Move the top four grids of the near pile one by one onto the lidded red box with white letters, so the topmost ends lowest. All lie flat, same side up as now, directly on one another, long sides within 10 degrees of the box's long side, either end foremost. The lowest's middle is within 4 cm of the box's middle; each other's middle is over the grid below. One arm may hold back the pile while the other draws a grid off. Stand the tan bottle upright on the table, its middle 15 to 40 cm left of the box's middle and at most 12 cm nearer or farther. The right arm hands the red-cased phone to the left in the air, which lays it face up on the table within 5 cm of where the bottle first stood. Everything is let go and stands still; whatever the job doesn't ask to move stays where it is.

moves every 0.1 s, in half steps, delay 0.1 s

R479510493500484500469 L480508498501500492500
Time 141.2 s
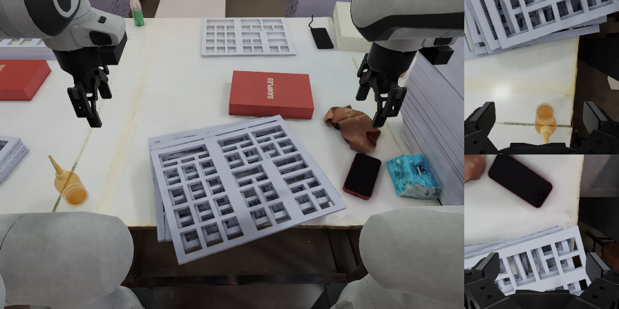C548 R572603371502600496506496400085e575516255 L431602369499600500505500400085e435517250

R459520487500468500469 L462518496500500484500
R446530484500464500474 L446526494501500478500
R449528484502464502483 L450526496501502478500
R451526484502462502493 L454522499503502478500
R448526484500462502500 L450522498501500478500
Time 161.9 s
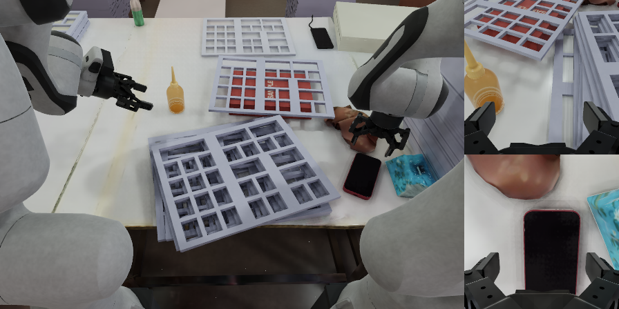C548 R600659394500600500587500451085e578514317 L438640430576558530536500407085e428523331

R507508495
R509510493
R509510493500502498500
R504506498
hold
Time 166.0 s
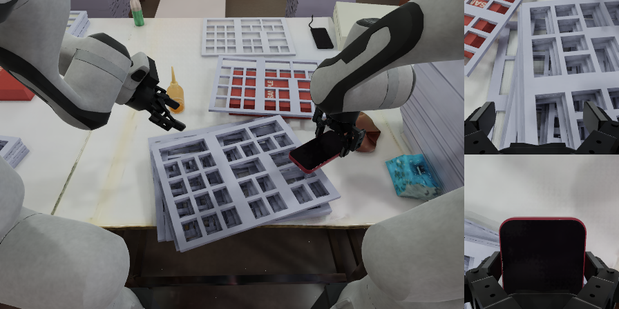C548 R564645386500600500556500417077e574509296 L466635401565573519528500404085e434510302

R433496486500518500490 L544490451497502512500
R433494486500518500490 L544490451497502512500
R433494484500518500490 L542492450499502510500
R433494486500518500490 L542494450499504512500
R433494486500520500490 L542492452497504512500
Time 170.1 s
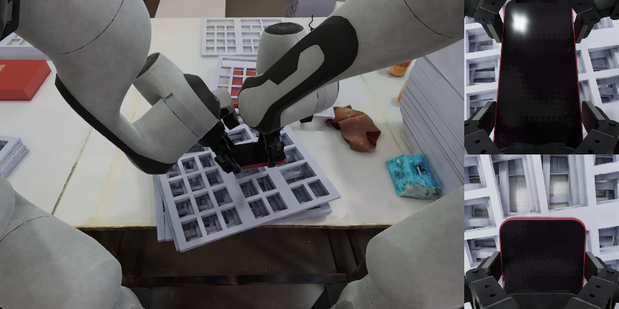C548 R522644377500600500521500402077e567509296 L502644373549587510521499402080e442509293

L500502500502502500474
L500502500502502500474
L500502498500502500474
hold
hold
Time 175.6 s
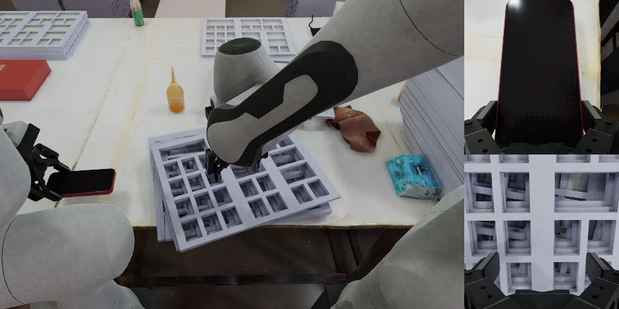C548 R502642358500600499594500535085e568509292 L390659363549587505511500401077e418514310

hold
R500524500500500500469 L500520500
R500548500500500500469 L500542500
R500568500500500500474 L500560500
R498564502502500500483 L500560504
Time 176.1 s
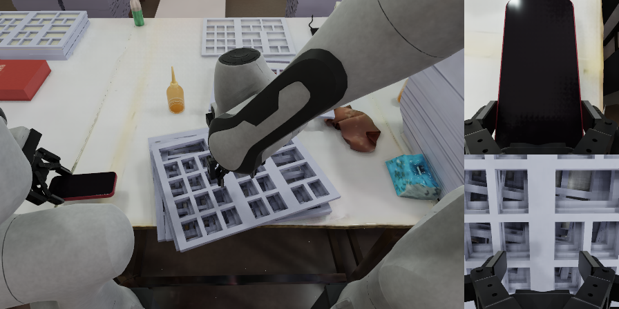C548 R502648358501600499594500535067e565510296 L390664362549587506512500401077e417515314

R498534502502500500493 L499530506
R498524500 L498522502
R500526500 L498520502
R500524500 L500520500
R500514500500500500460 L500512500498502500514
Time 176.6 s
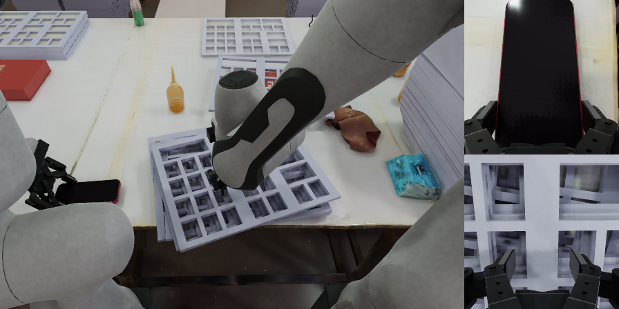C548 R502658358501600500594500535055e559511304 L390673362549587506512500401077e415520322

R498498502500500500460 L500500502500502500508
R500496500500498500460 L500500500500500500508
R500500498500500500468
R500500498500500500477
R500500498500500500482
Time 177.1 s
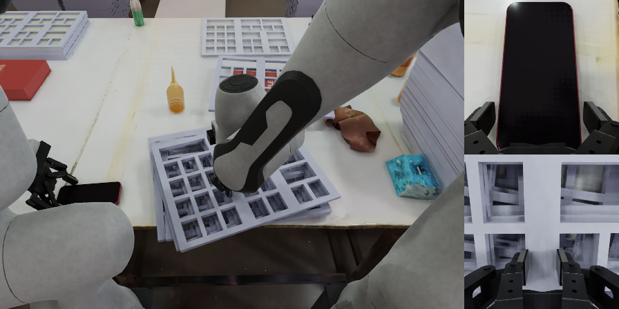C548 R502659358500600500593500535027e558512305 L390674363549587505511500401085e415521324

R500488498500500500482
R500476500500500500482
R500474498
R502480500
R502488500
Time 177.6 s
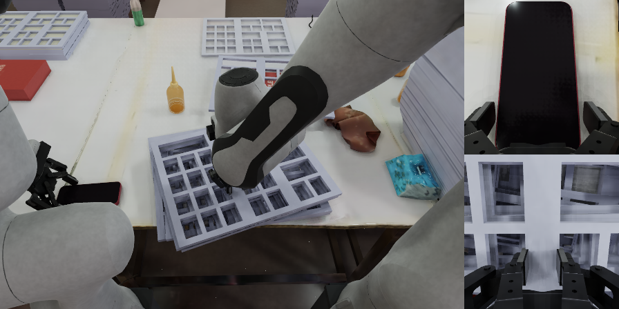C548 R502656359500600500594500535027e560511302 L390674363549587505511500401085e415521324

R502486504
R502482504
R502482504
R502486502
R500492500
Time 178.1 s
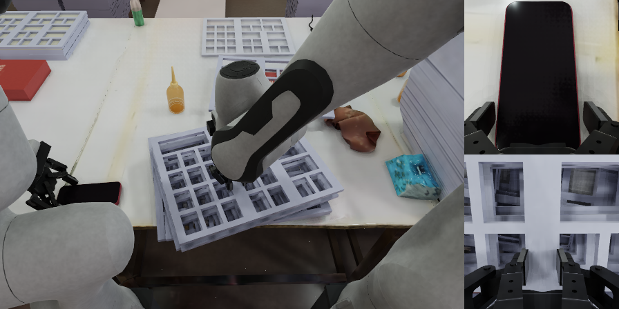C548 R502652359500600500594500535027e562510300 L390674363549587505511500401085e415521324

hold
hold
hold
R507498525498504500490 L486476498
R512498550500510500490 L472452497
R517500564500510500490 L462430494
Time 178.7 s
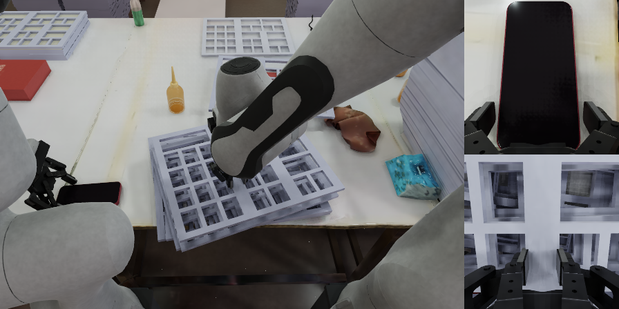C548 R503652362500600500594500533027e562510300 L389671363549587506511500401085e415520322

R516504556500508500490 L467430492
R510502537500506500490 L476450495
R511498544500508500490 L478450497
R514498552500510498490 L472444495
R511500544500508498490 L479452493
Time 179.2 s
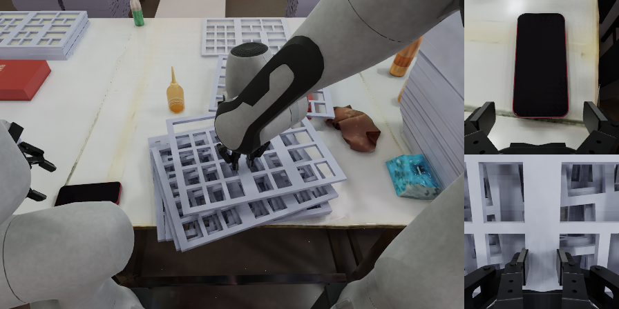C548 R507652375500600500597500525027e561512307 L381656362549587506511500401085e416515311

R511502546500508498490 L493478495
R510500550500510500490 L504504496
R518500571500512500490 L502506500
R520502571500512498490
R517502564500510498490
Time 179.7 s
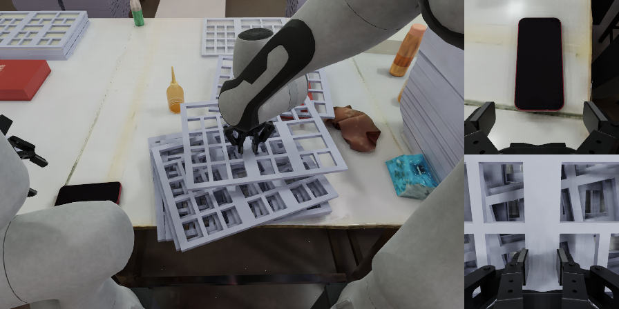C548 R511652390500600500599500515027e559514314 L379652361549587505511500401085e417513306

R515498562500510498490
R518498567500512500490
R516500566500512500490
R513502564498512500490
R513500564498512498490
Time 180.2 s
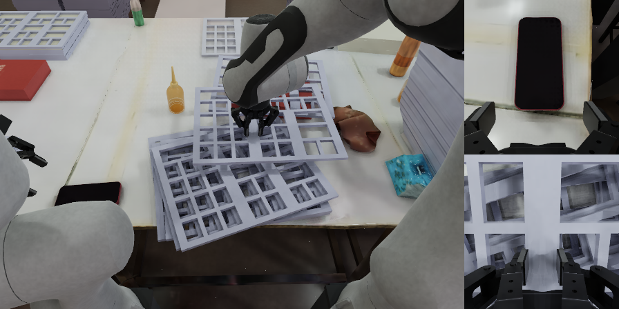C548 R515652407500600501600499505027e558518323 L379652361549587505511500401085e417513306

R512500568500512498490
R512500568500512500490
R511502566500512500490
R510500568500510500490
R508498567
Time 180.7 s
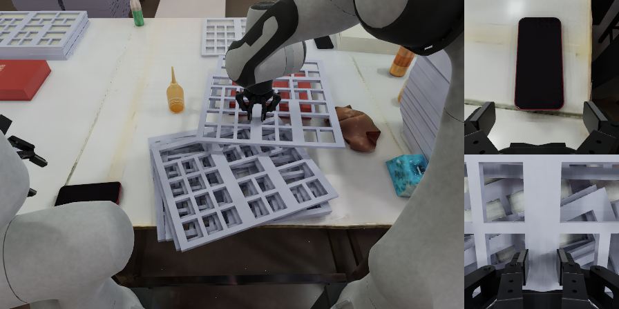C548 R519652424501600501600499494027e556524333 L379652361549587505511500401085e417513307

R506500567
R508500567
R508500567
R508500567
R508498567
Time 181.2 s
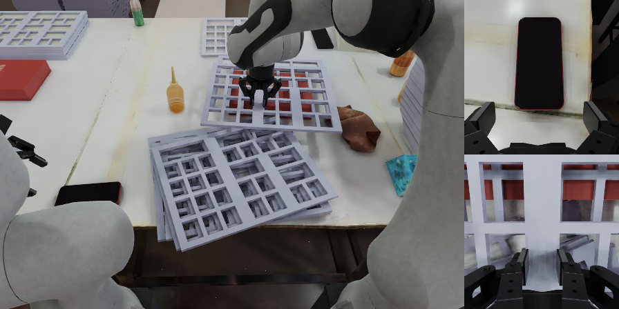C548 R521652441501600501600499493027e555532343 L379652361549587505511500401085e417513307

R508500567
R508500567
R508502569
R507504565
R503502541
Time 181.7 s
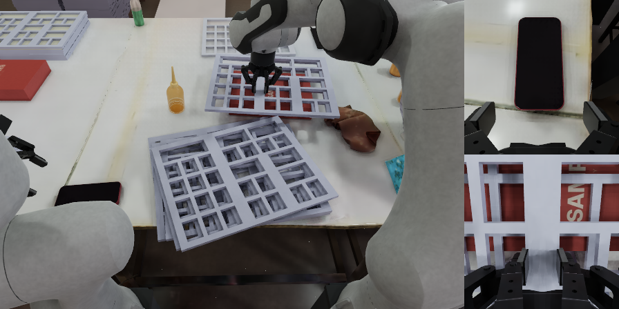C548 R524652458501600501600499493027e555542352 L379652361549587505511500401085e417513307

R503508530
R503512527
R504516533
R505516527
R500504514
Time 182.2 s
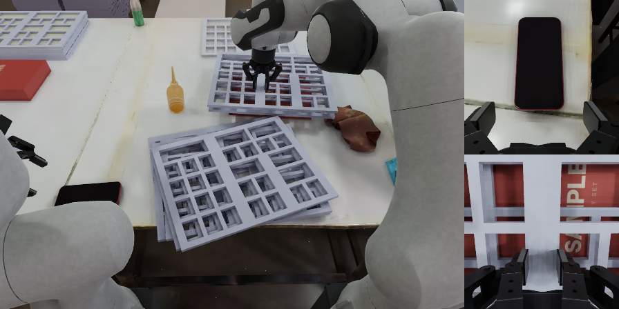C548 R525656466501600501600499493027e554550358 L379652361549587505511500401085e417513307

R499504506
R500510504
R501516506
R501514508
R501512508
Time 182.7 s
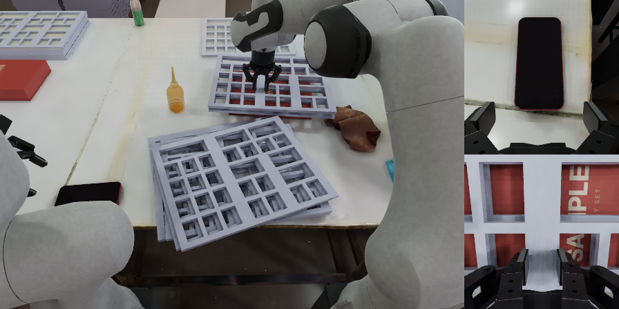C548 R525658468501600500600499493027e554554360 L379652361549587505511500401085e417513307

R499508506
R499506506500500500528
R500504504500500500528
R500502502500500500527
R500500500500500500518
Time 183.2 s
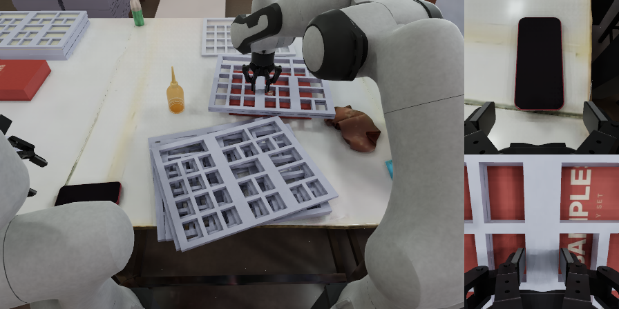C548 R525660469501600500600499493040e554556361 L379652361549587505511500401085e417513307

R500500500500500500509
hold
hold
R497476490
R497452477
R493448455
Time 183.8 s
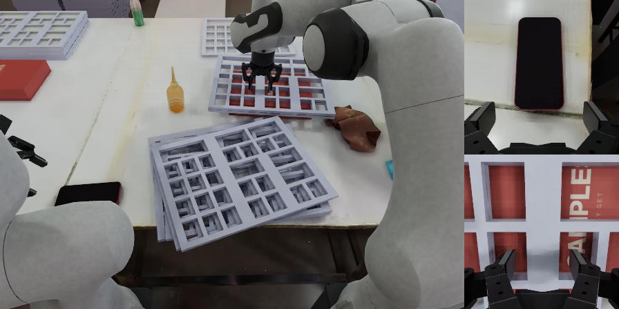C548 R525658468501600501600499493054e554554359 L379652361549587505511500401085e417513307

R491462441500496500500
R487486434500494498500
R489490436500492500500
R489488436500492500500
R489488436502492500500
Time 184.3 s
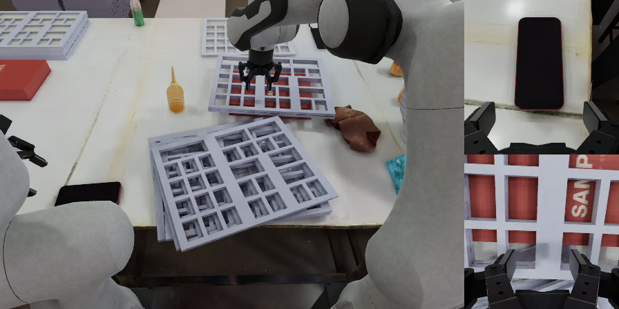C548 R521649453501600500600499498054e555539350 L379652361549587505511500401085e417513307

R489492434502494500500
R487494434500494500500
R489496436500494500500
R489496438502492500500
R487498434502492500500
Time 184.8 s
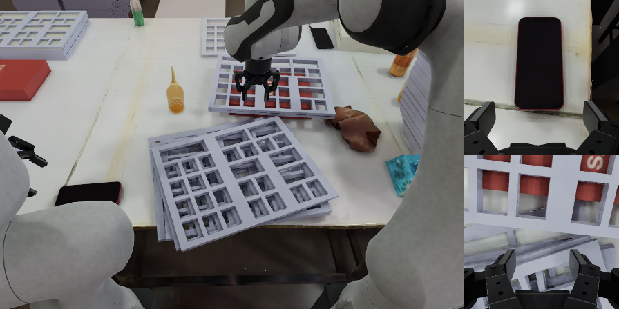C548 R518647437501600500600499505054e556529340 L379652361549587505511500401085e417513307

R490498432500492500500
R489498436500492498500
R489498438502492500500
R487498436502494500500
R490498432500494500500
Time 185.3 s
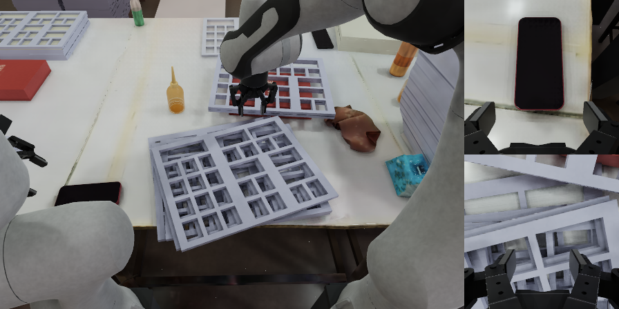C548 R514647420501600500599499513054e557522330 L379652361549587505511500401085e417513307

R489496434500494500500
R487498436502494500500
R487498436502494500500
R487498434500492500500
R489496436500492500500
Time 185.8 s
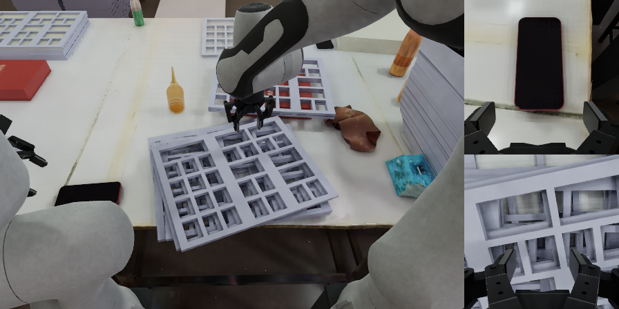C548 R511646403501600500598499519054e559516320 L379652361549587505511500401085e417513307

R489496436500494502500
R487498436500494502500
R487498434500492500500
R487498436502492500500
R487498436502494502500
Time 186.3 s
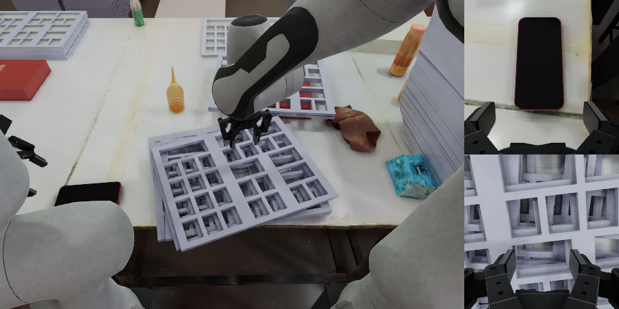C548 R507645386501600500596499527054e561513310 L379652361549587505511500401085e417513307

R487498434500494502500
R487498434500494500500
R487496442500494500500
R490498450500496500500
R492498461500496502500
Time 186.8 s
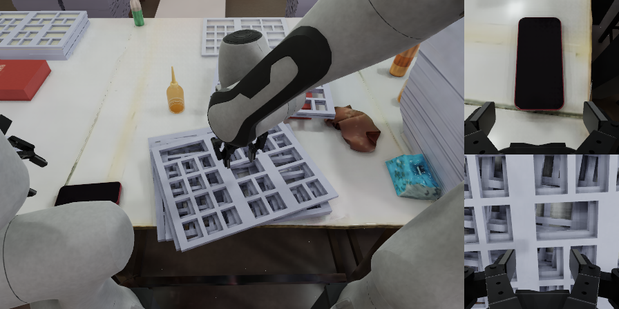C548 R504645370501600500594499533054e563510300 L379652361549587505511500401085e417513307

R496500479
R498500482
R498500484500498500500
R495498477
R494498481
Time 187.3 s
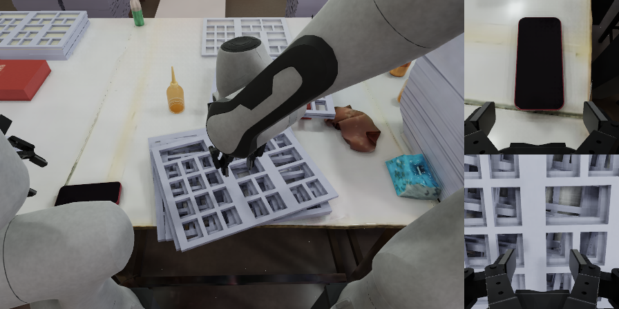C548 R503645364501600500594500535054e564510296 L379652361549587505511500401085e417513307

R498498484
R500500486500498500500
R498498484
R498500486
R499500492
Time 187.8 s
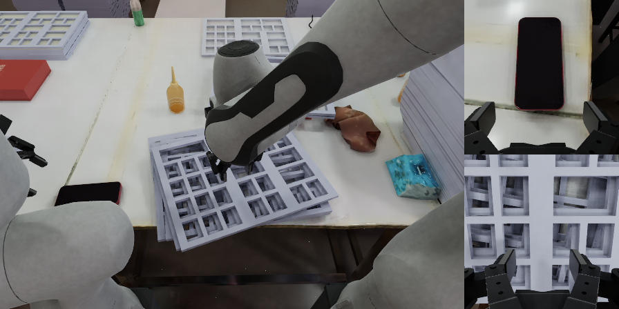C548 R502644360501600500593500537054e565509294 L379652361549587505511500401085e417513307

hold
hold
hold
R500524500
R500548500
R500570500
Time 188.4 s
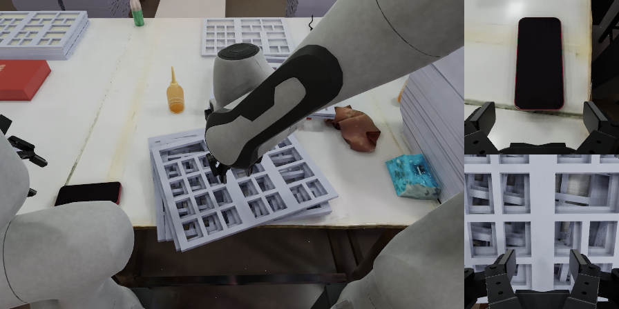C548 R502647360500600500593500536054e564510295 L379652361549587505511500401085e417513307

R500568502
R500552504
R500542502
R500524502502500500460
R500512502500500500460
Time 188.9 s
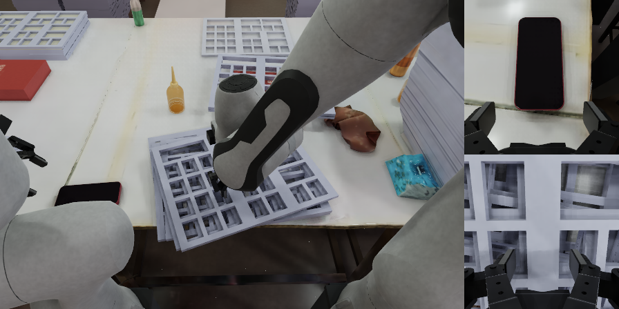C548 R502661359500600500593500536052e557513307 L379652361549587505511500401085e417513307

R502500502500500500460
R502500502500500500468
R500500500500498500478
R500500500500498500482
R502478500500500500482
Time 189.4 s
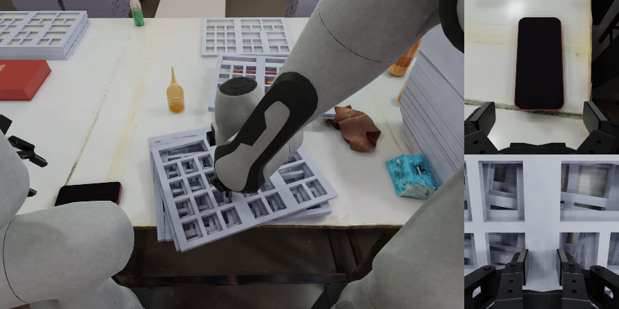C548 R502662360500600500593500537027e557513308 L379652361549587505511500401085e417513307

R502456500500500500482
R500434500
R500432496
R500462496
R500490498
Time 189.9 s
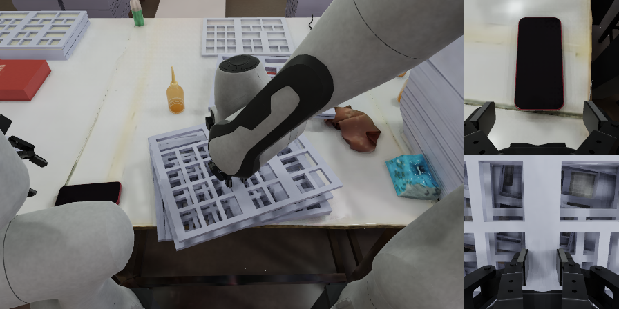C548 R502649360500600500593500537027e562510298 L379652361549587505511500401085e417513307

R500508500
R498504502
hold
hold
hold
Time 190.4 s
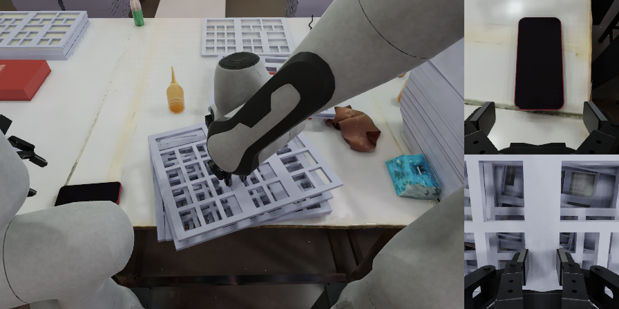C548 R502649360500600500593500537027e563510298 L379652361549587505511500401085e417513307

hold
R507500525500506500490
R514500550500510500490
R518502569500512500490
R516504566500512498490
R513502562500512498490
R515500562500512500490
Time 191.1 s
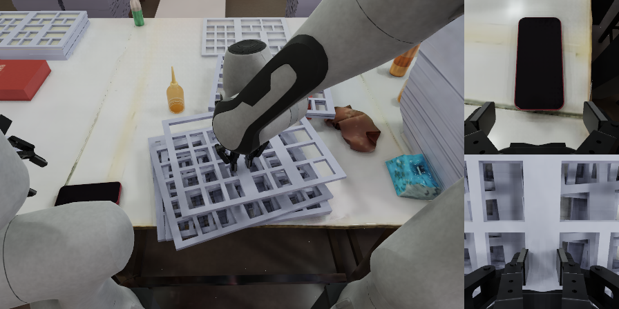C548 R506649373500600500596500528027e562511304 L379652361549587505511500401085e417513307

R515500564500512500490
R517502564500512500490
R513502564500512498490
R515502564500512500490
R515502564500512500490
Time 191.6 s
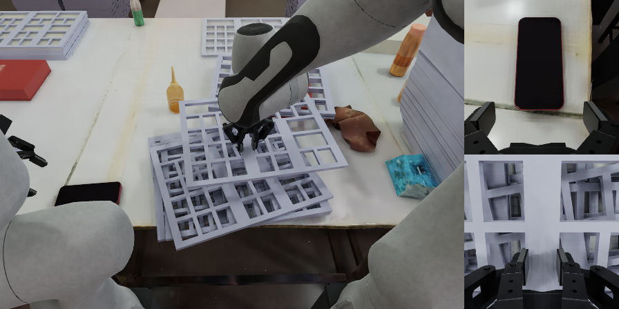C548 R511649390500600501599499516027e561514313 L379652361549587505511500401085e417513307

R515500564500512500490
R515500564498512498490
R515500564498512498490
R514502566500512500490
R513502566500512500490
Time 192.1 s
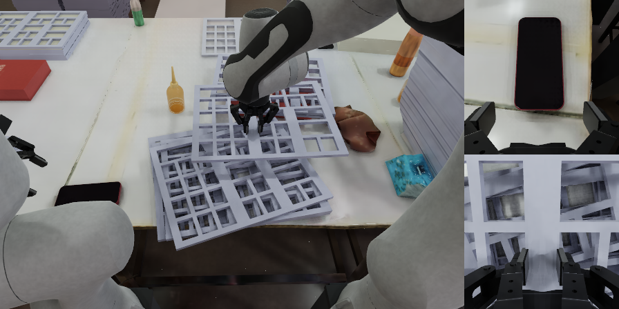C548 R515649407501600501600499505027e560517323 L379652361549587505511500401085e417513307

R511502564500512500490
R509502565500512500490
R508502567500512500490
R509502565500510498490
R506500567
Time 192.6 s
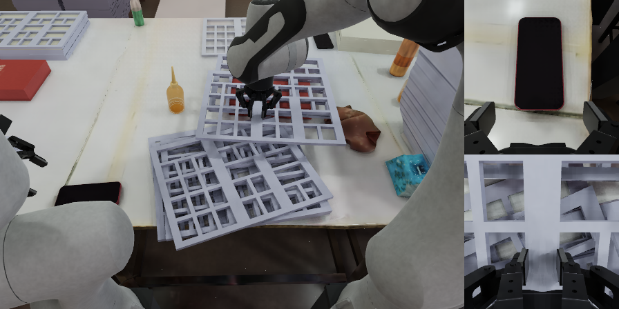C548 R519649424501600501600499494027e559523332 L379652361549587505511500401085e417513307

R506500567
R506502567
R508504567
R507502565
R506500567
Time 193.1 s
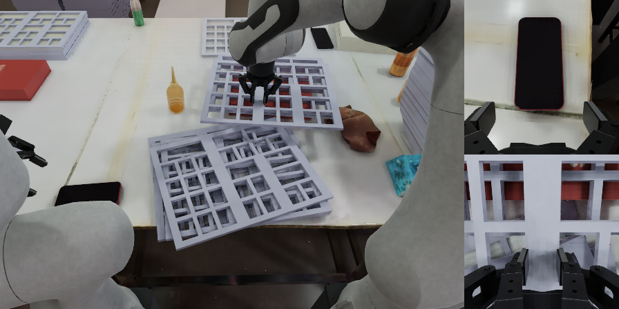C548 R521649441502600502600499492027e558531342 L379652361549587505511500401085e417513307

R506500569
R506502567
R504506567
R505506563
R501504540
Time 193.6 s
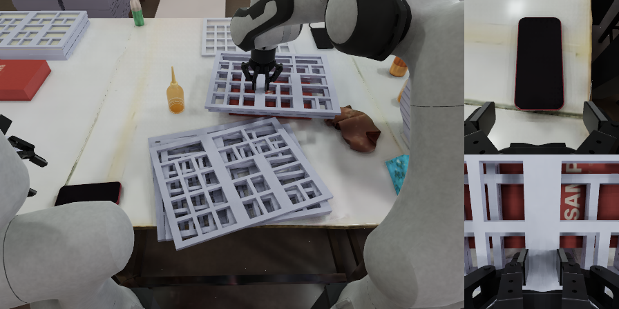C548 R524649458502600502600498492027e557541352 L379652361549587505511500401085e417513307

R503510530
R501514526
R503520530
R503518527
R498506514
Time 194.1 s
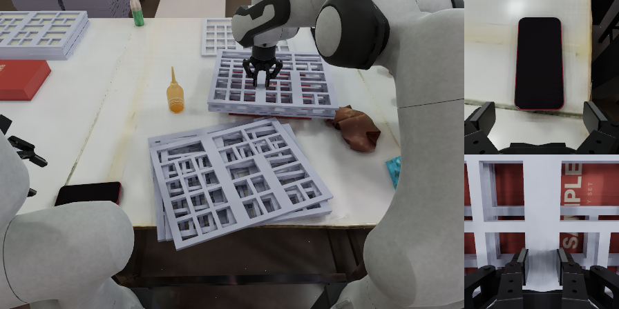C548 R525653466502600501600498492027e557549358 L379652361549587505511500401085e417513307

R497506508
R498512504
R499518506
R499518508
R499514508
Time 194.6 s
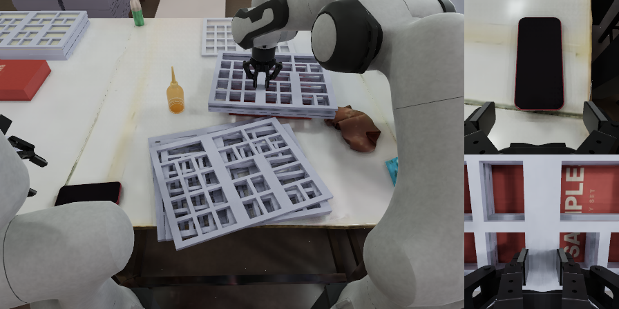C548 R525655468502600501600498492027e557552359 L379652361549587505511500401085e417513307

R497512506
R498508504500500502528
R498506504500500502528
R498504502500500502527
R496504502500500500525
